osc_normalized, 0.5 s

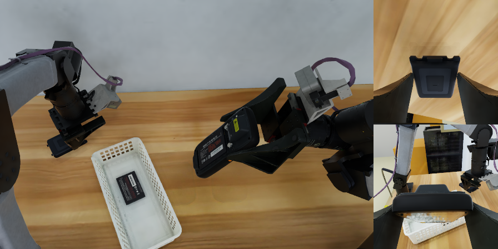R 189 -36 290, 3 97 23, 100 -1 -8, 75. L 349 312 51, 4 -6 -100, -87 -49 0, 59. Camera -64 74 723, 54 -7 -84, -7 -100 3

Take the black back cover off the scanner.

[0.000, 0.000, 0.000, 0.000, 0.000, 0.000, 0.22, 0.002, -0.001, -0.083, -0.002, -0.004, 0.001, 0.58]
